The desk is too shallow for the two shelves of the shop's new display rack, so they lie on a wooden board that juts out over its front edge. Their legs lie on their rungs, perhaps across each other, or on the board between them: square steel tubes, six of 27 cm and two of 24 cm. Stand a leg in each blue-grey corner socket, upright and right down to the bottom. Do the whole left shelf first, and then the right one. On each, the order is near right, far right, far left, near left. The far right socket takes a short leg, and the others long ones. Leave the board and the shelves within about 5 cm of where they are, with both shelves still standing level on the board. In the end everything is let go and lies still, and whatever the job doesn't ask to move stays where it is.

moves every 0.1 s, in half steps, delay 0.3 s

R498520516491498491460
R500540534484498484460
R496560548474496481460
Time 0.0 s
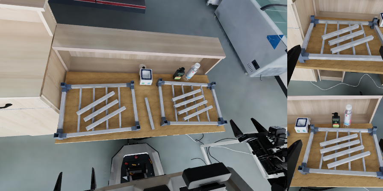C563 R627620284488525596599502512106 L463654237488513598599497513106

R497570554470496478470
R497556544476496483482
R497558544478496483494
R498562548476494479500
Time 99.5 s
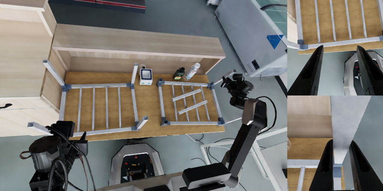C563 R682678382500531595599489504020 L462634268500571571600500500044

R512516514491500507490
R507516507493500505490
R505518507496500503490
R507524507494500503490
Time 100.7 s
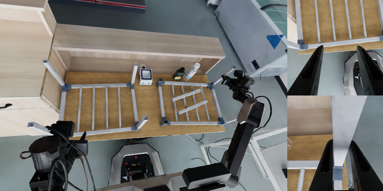C563 R685683388495541591600499505020 L462634268500571571600500500044

R502508498
R502506498
R502508498
R502506498
R502506498
R500506498
R500506498
R502502500
hold
R500502500500500500525
R500504498500500500525
R500502500500500502520
R500494502
R498488502
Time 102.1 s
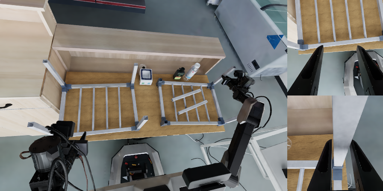C563 R685684387495541591600499506031 L462634268500571571600500500044

R498490502
R498492502
R500490482
R501488460
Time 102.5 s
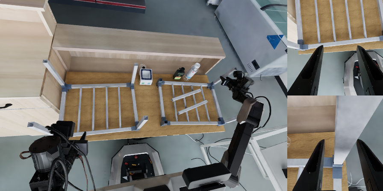C563 R686685387495542591600500505043 L462634268500571571600500500044

R490490438492502499500
R478484431486502496500
R476478451491500495500
R463484461488498499500
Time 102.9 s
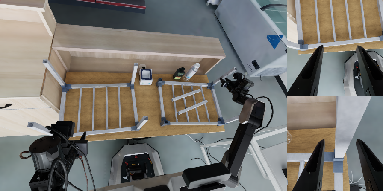C563 R685687382495544590600501505043 L462634268500571571600500500044

R446502461480494502500
R432512459475492503500
R432512461477492507500
R432514461474492511500
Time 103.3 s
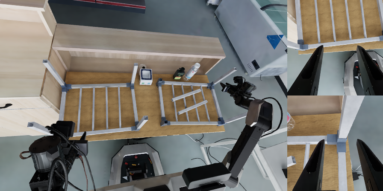C563 R681687372496553585600500504043 L462634268500571571600500500044

R440512464477494509500
R440512464478496511500
R436516460474498515500
R447514469478498513500
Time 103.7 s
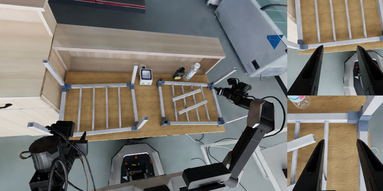C563 R670691364489567574599507508043 L462634268500571571600500500044

R447512469478502515500
R442518463471506519500
R457510476480502512500
R458508479483506510500
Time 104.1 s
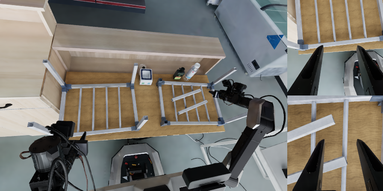C563 R660695356482576562598517507043 L462634268500571571600500500044

R457510474476512515500
R450516466470516516500
R449514472470516514500
R455514472470518512500
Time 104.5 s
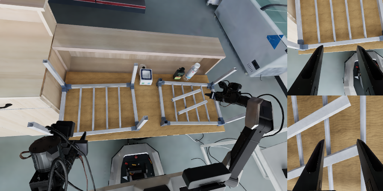C563 R652699350477584550596528497043 L462634268500571571600500500044

R459514475470522510500
R463514475471524508500
R463518475471524508500
R466516478473524507500
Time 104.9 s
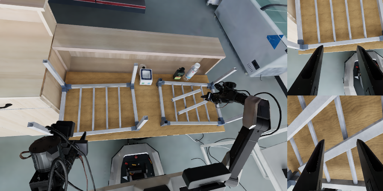C563 R644700344474590536591535477043 L462634268500571571600500500044

R470514480473526505500
R472514480473526503500
R474514483474526501500
R476514483474528499500
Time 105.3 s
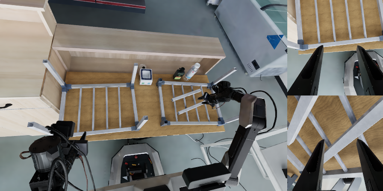C563 R638703339475594522582533453043 L462634268500571571600500500044

R476512485476530497500
R476512485476528497500
R478510485478526497500
R485508492486516498500
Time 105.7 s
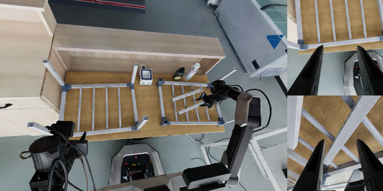C563 R635704336478597511568523431043 L462634268500571571600500500044

R487508492488514497500
R487508490486518496500
R485508490486518496500
R485508490486518496500
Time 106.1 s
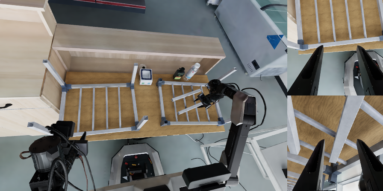C563 R632705333481598502556513418043 L462634268500571571600500500044

R485508490486518496500
R489506493490510499500
R492506497
R496504500
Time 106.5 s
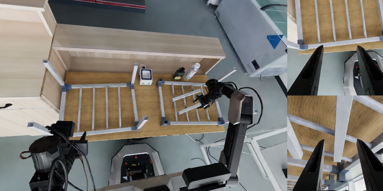C563 R630706332483598496543504410043 L462634268500571571600500500044

hold
hold
R496502498
hold
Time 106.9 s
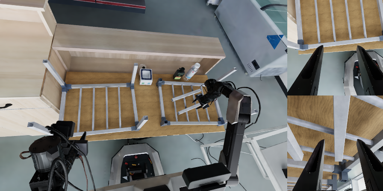C563 R629707331483598494541501409043 L462634268500571571600500500044

hold
hold
hold
hold
R496524498
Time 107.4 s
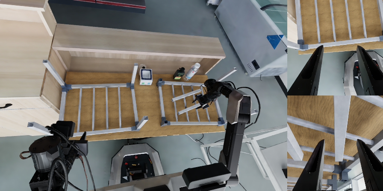C563 R629707331483598493541501409043 L462634268500571571600500500044

R493548495498498498500
R491554491
R491550491
R495534495
R498524498
R500512498500500498460
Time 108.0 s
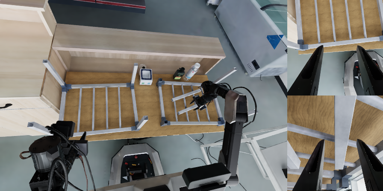C563 R627714331483598493542500409043 L462634268500571571600500500044

R500506498500500498460
R500502500502500500471
R500500502502500500481
R500500502500500500481
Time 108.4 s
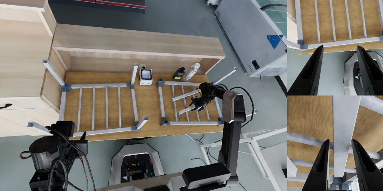C563 R627718330484598492542499409020 L462634268500571571600500500044

R500500502500500500481
R500468500
R500434500
R485420522514488502490
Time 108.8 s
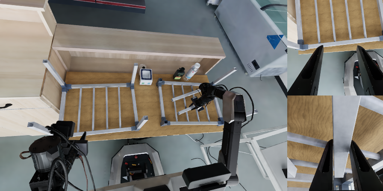C563 R627718330484598492542500409020 L462634268500571571600500500044

R472416549530476504490
R459430553536470502490
R457446551534470502490
R458456547532470502490
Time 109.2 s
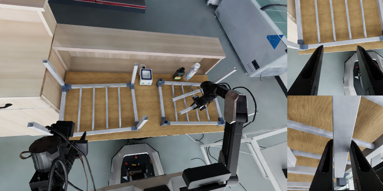C563 R626710330484598493546501411020 L462634268500571571600500500044

R458462545530470502490
R456464545530470502490
R454464543532470502490
R454464543532470500490
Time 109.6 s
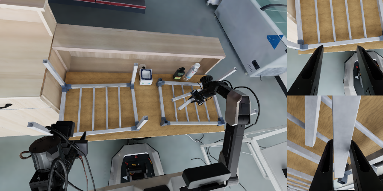C563 R618702340482598510563519425020 L462634268500571571600500500044

R455464541530470500490
R455466541531470498490
R455466539532472498490
R453466538533472496490
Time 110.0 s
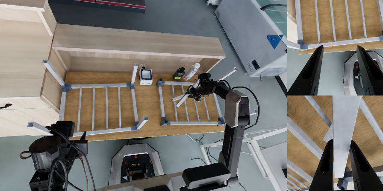C563 R610698348479594525577532445020 L462634268500571571600500500044

R453466535531472496490
R453466536531472494490
R455466537533472492490
R455468535533474490490
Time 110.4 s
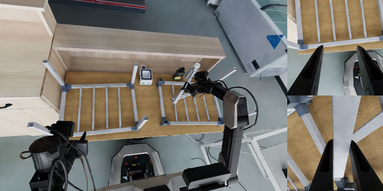C563 R601694355474588539586539469020 L462634268500571571600500500044

R456470531531476490490
R458470529531476490490
R458472529534478488490
R460476527534480486490
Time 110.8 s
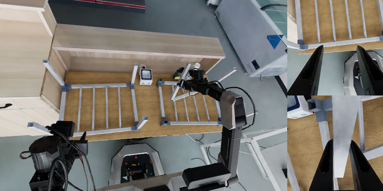C563 R593689362471580552592538494020 L462634268500571571600500500044

R459478525532480484490
R461478525532482482490
R463480526532486482490
R465482524533488480490
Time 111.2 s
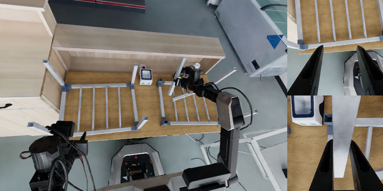C563 R585685368469570564595527516020 L462634268500571571600500500044

R465488520533490478490
R468488518533492478490
R469488518533494478490
R471488519533500480490
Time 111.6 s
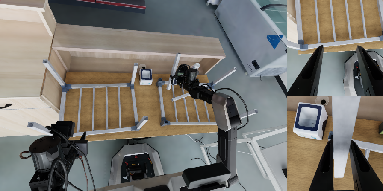C563 R579680373471558577595508529020 L462634268500571571600500500044

R474490517535502480490
R472492515534504482490
R476498511532508486490
R483502506521506491490
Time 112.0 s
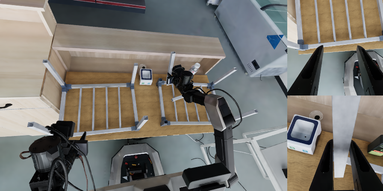C563 R574677377478542588594486530020 L462634268500571571600500500044

R485502504519506496490
R491496509524510499490
R491496509524510499490
R487498506523512509490
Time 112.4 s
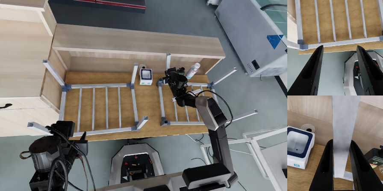C563 R571677379485526595594472522020 L462634268500571571600500500044

R487498506526514517490
R487502506524510519490
R489508505520506517490
R496508503511504509490
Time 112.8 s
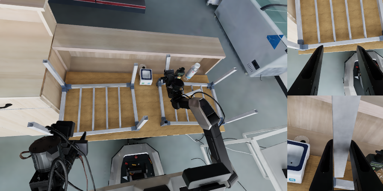C563 R569675381493510599596473509020 L462634268500571571600500500044

R498504502503502504490
hold
R500484502
R500484502
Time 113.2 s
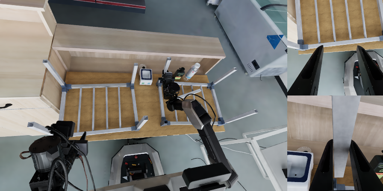C563 R568678381497500600598480503020 L462634268500571571600500500044

R502486502
R500486502
R502490502
R500492500
hold
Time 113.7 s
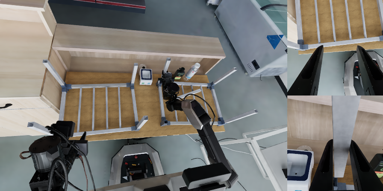C563 R568678381497500600598481503020 L462634268500571571600500500044

hold
hold
hold
hold
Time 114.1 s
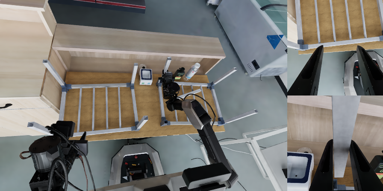C563 R568677381497499600598481503020 L462634268500571571600500500044

R499512496
R497522492
R497536494
R499546496
R498552498
R498546498
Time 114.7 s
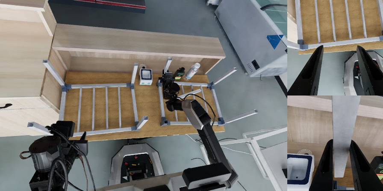C563 R568676381497497600598482502020 L462634268500571571600500500044

R500528496
R499520492
R498516488
R494512483
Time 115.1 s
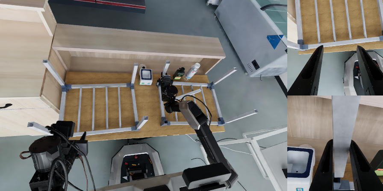C563 R567683380497497600598482502020 L462634268500571571600500500044

R488514480
R484516480
R484516484
R484518486
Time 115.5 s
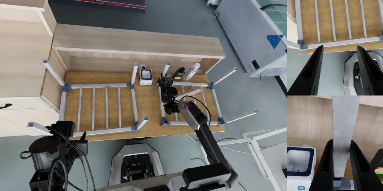C563 R567683378497496600598483502020 L462634268500571571600500500044

R491520495492498503490
R496520501485496508490
R506522513480496512490
R510520517480496514490
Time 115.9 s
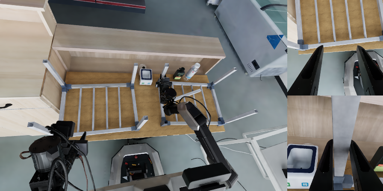C563 R565683376499497600599483501020 L462634268500571571600500500044

R505516511487496508490
R505518511487496506490
R506522513487496506490
R508524515487496508490
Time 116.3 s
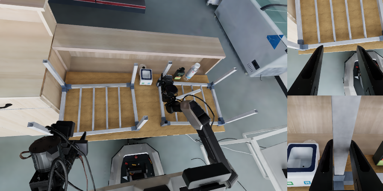C563 R568684379499506600600492502020 L462634268500571571600500500044

R507520511489498507490
R507520509492498503490
R507518509494498501490
R507518511496500503490
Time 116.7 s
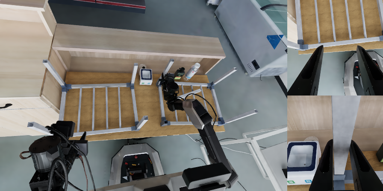C563 R569686381497513599600498504020 L462634268500571571600500500044

R507518509496500503490
R503516506
R502512502
R502508502
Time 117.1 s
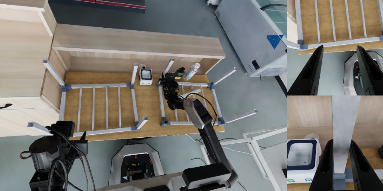C563 R570689382496517599600500504020 L462634268500571571600500500044

R502506502
R502506502
R502506502
R502506500
R502506500
R502504500
R502504500
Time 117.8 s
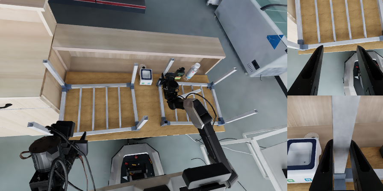C563 R570689383496517598600501504020 L462634268500571571600500500044

R502504500
R502504500
R502504500
R502504500
R502504500
hold
R502504500
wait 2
R500502500498500500525
R500502500500500500525
R500500498500500500520
R496496498
R494490499
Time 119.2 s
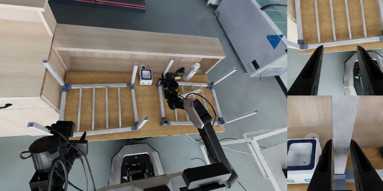C563 R570690383495518598600501504031 L462634268500571571600500500044

R496490500
R498492500
R499494476
R500494452
R504494432495498491500
R509486427494498485500
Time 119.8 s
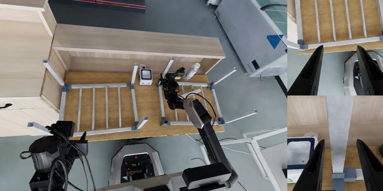C563 R571691383496518598600501504043 L462634268500571571600500500044

R511480447495498489500
R518484466492498483500
R529492475488498470500
R537496480484496466500
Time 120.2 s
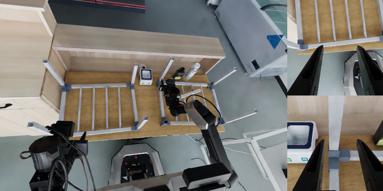C563 R573693371496522597600495505043 L462634268500571571600500500044

R538500485484496466500
R543500491484496468500
R543502495484496468500
R543502497482494468500
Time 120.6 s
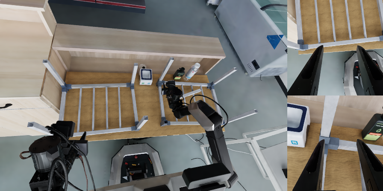C563 R577693366498531595597476510043 L462634268500571571600500500044

R543504497482494468500
R543504497482492469500
R543504497482492469500
R545504497482492469500
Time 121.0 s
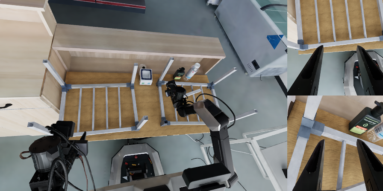C563 R584695364503543590587455519043 L462634268500571571600500500044

R542504499481490471500
R542504499479490473500
R545506497479490473500
R545504497479488473500
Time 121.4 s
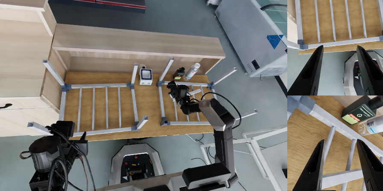C563 R592698362507554584573440532043 L462634268500571571600500500044

R545506497479486473500
R543506497477486475500
R543506497477486475500
R541504497479484477500
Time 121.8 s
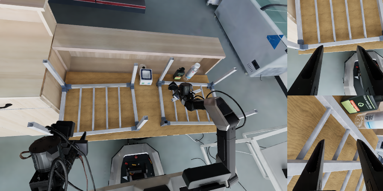C563 R600701361512566574554433551043 L462634268500571571600500500044

R539504495478482479500
R539504493476482479500
R537502495476482479500
R535502496476480481500
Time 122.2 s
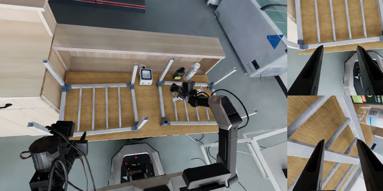C563 R607703360515574565537434566043 L462634268500571571600500500044

R533504496476478483500
R531506494478476485500
R531510494478476485500
R529514492476476485500
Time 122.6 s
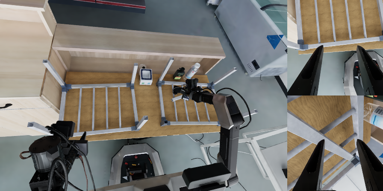C563 R613703358517582555517442580043 L462634268500571571600500500044

R527512493475474487500
R523512495477474489500
R521512497481476490500
R516512498487484492500
